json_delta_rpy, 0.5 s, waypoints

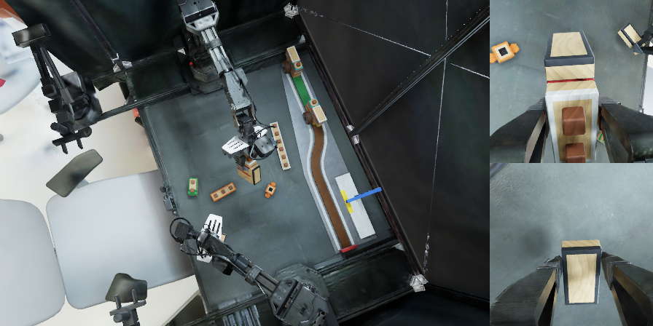R -207 -163 88, -4 13 -99, 62 78 8, 30. L -16 1 233, -14 -63 -76, -90 -24 37, 31. Camera -107 -197 1349, 8 18 -98, 93 -37 1

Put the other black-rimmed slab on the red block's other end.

{"right": {"position": {"x": 28.1, "y": 13.8, "z": 57.5}, "rotation": {"roll": 12.3, "pitch": -7.8, "yaw": 28.7}, "grip": 0.00}, "left": {"position": {"x": -7.8, "y": -6.3, "z": -15.4}, "rotation": {"roll": 29.6, "pitch": 34.1, "yaw": 55.0}, "grip": 0.00}}
